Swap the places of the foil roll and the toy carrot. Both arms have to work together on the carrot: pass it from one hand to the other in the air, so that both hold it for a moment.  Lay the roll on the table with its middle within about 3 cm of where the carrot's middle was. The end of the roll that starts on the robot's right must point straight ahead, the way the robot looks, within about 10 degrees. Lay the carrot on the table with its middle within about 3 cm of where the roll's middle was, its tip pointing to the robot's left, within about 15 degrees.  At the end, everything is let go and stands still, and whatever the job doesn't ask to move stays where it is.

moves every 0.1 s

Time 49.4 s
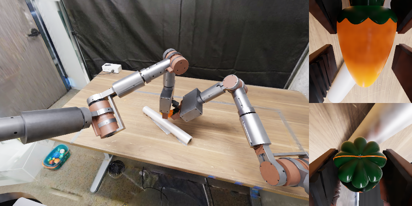C540 R524628379435574517474500403036e588604298 L516627381500600500475500403061e452583348 E514540

L481474505500500500518
L488483505
L498497501
hold
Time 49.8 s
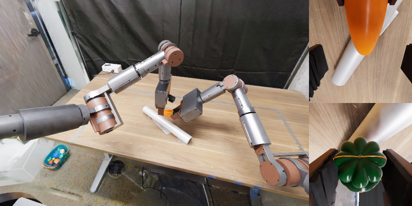C540 R524628379435574517474500403036e588604298 L511621383500600501475500403072e450581350 E514540

hold
R515489497
R529479493
R534476493
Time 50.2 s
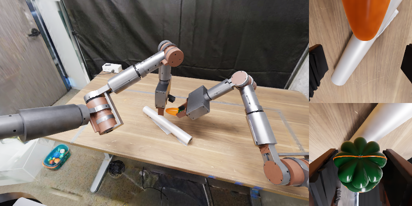C540 R532622377435574517475500403036e592604298 L511621383500600501475500403072e450581350 E514540

R534476493
R533476493
R533476493
R534476493
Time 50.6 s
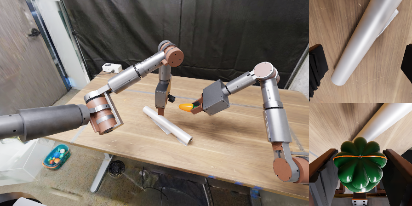C540 R546612373435574517475499403036e600604300 L511621383500600501475500403072e450581350 E514540

R534476493
R519486497
R505496501
hold
